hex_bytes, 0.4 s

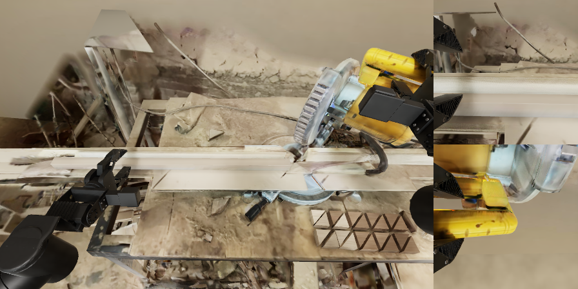R 410 236 409, 28 12 95, 10 -99 9, 56. L -303 562 406, 10 40 91, 0 92 -40, 61. Camera 749, 0 77 64, 100 0 0

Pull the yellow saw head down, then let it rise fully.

8037FE80C7F87F6803CFE8008008008008008006CD
